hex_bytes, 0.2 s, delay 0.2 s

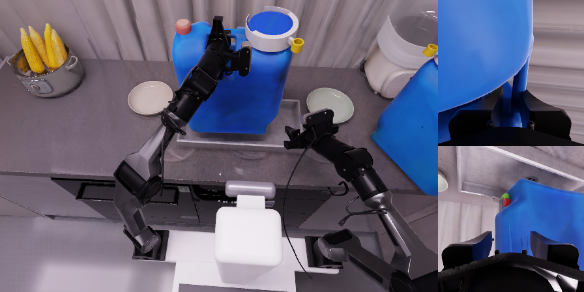R 231 619 443, -31 50 81, -93 -1 -36, 55. L 16 429 611, 28 13 95, -1 -99 14, 18. Camera 857, -1 85 52, 100 1 0

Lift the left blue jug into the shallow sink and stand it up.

8008008008008008005F88017ED802800800800FFF
